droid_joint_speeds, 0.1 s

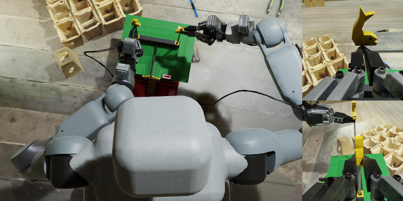R joints -47 35 7 98 38 -12 -60, 448 -109 447, 20 91 -37, 98 -22 0, 10. L joints 63 -55 16 -126 -34 18 -47, 474 60 431, 95 -18 -26, -19 -98 0, 4. Camera 13 18 1544, 17 -1 -99, -3 -100 0

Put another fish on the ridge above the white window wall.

[-0.01, 0.04, -0.04, -0.05, -0.04, 0.05, 0.00, 1.00, 0.00, 0.00, 0.00, 0.00, 0.00, 0.00, 0.00, 1.00]
